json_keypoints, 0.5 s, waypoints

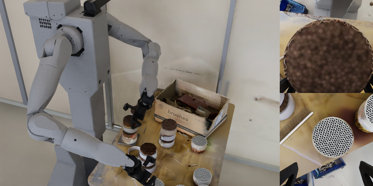R 557 -426 134, 25 40 -88, 90 -43 6, 90. L 345 -41 150, -37 -5 -93, -13 99 0, 89. Camera 898 -1445 1403, -29 77 -56, 94 35 0
{"right": {"points": [527.3, -473.8, 240.3, 507.5, -402.3, 131.1, 606.8, -449.1, 137.9]}, "left": {"points": [390.0, -35.5, 261.2, 338.3, 13.0, 150.0, 352.4, -95.3, 149.9]}}

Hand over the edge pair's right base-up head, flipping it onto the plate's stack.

{"right": {"points": [554.4, -470.0, 215.4, 523.3, -405.0, 104.9, 622.9, -451.7, 104.1]}, "left": {"points": [385.3, -34.4, 257.1, 334.4, 5.9, 146.5, 346.0, -83.5, 145.4]}}
